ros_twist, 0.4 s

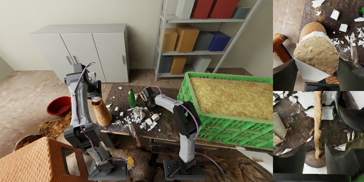R 390 -70 53, 38 3 -92, 40 -90 14, 33. L 346 323 289, 52 2 -86, 14 -99 6, 62. Camera -106 49 802, 70 1 -71, 0 -100 -1

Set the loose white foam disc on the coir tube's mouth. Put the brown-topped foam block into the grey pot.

right_twist: {linear: {x: 0.002, y: 0.000, z: 0.000}, angular: {x: 0.00, y: 0.00, z: 0.01}}
right_gripper: {position: 0.032}
left_twist: {linear: {x: 0.000, y: -0.002, z: -0.002}, angular: {x: 0.00, y: 0.00, z: 0.00}}
left_gripper: {position: 0.040}
